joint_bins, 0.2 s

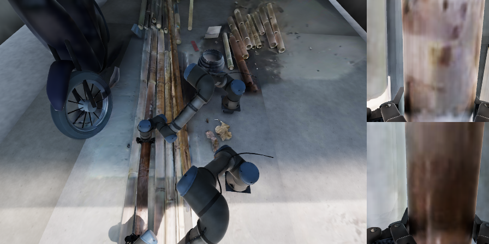R joints -46 -144 -70 -47 85 123, 691 112 57, 17 3 -99, -97 -16 -17, 68. L joints -43 -138 -80 -52 90 126, 586 771 55, -1 0 -100, -98 -18 1, 71. Camera 355 541 1191, 4 -50 -86, -100 -9 0

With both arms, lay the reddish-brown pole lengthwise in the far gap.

128 127 128 129 128 128 81 128 127 128 129 128 128 90
